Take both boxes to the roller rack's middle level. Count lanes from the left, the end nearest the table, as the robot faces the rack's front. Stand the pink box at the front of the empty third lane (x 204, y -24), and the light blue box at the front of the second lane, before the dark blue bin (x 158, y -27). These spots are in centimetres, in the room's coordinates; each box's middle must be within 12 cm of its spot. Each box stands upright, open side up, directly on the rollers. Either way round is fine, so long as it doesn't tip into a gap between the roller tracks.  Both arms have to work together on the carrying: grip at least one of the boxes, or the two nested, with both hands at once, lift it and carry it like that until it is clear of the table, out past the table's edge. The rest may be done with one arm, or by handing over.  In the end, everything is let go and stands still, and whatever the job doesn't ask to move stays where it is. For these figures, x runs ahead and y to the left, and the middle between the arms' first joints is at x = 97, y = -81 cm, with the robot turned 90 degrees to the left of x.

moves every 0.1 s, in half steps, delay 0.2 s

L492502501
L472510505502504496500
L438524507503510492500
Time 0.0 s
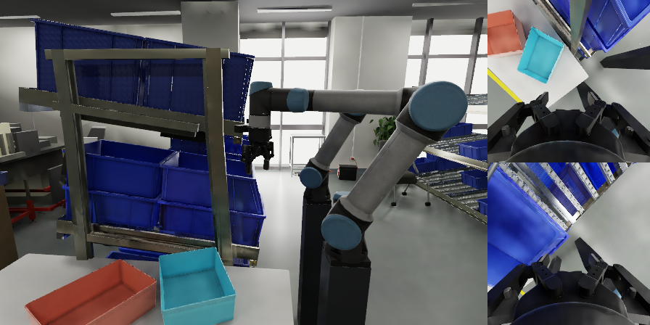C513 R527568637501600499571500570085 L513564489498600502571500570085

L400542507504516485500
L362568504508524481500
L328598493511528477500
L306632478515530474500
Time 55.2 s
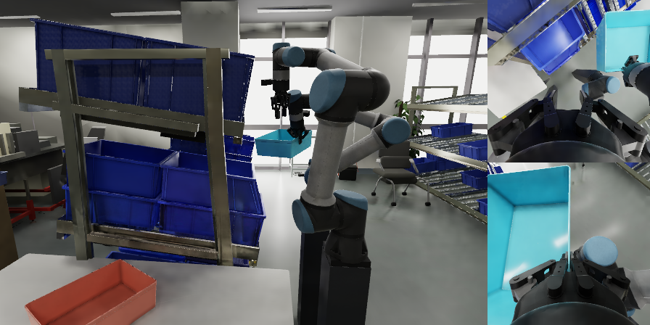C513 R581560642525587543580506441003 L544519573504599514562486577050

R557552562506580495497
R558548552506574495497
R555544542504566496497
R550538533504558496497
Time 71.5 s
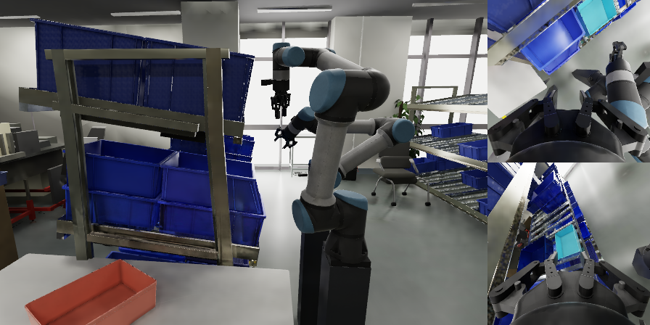C513 R552562644464562570575564481050 L544519573504599514562486577050

R497500494498498500500
R496492478496490496500
R493480453493480493500
R491464423490466485500
R496448392490452479500
R508432362487440473500
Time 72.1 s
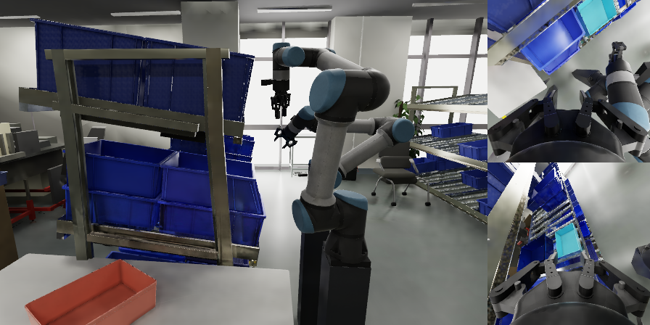C513 R552561641462563568576563483050 L544519573504599514562486577050

R530420340486430467500
R557410326488420461500
R589400323489414457500
R622394331493412453500
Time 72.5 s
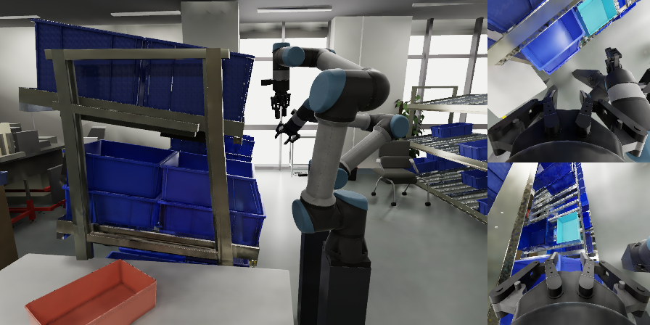C513 R552553626455571555584554499050 L544519573504599514562486577050

R652390350497410452500
R677390375501412452500
R691390408506414451500
R697394441509418455500
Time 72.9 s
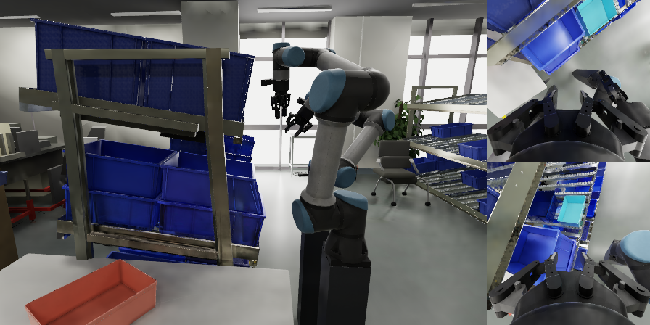C513 R564541605453581535588539529050 L544519573504599514562486577050

R690400474513424458500
R675410500514432462500
R651422519514442468500
R622438526513454474500
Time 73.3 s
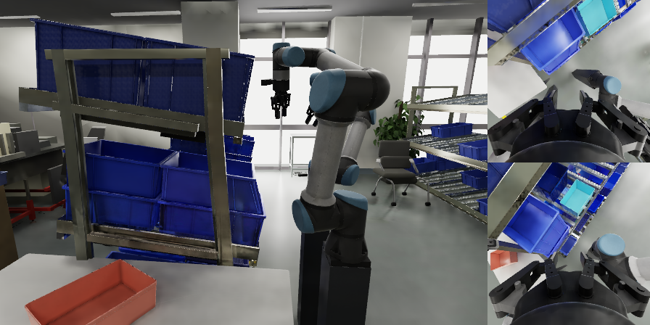C513 R587528596459589522578522559050 L544519573504599514562486577050

R590454526510466481500
R557472520507478489500
R534484514505488493500
R517492508504494496500
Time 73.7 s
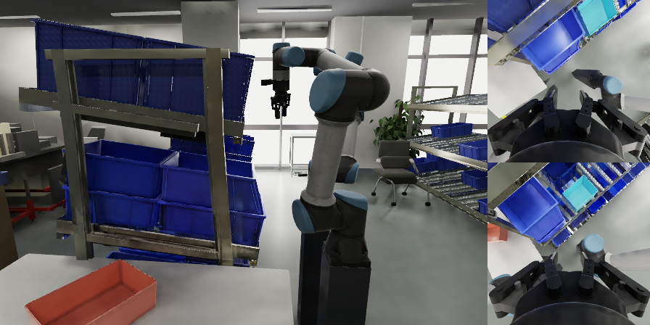C513 R602520598465592518566510575050 L544519573504599514562486577050

R509498505
R504500502
hold
hold
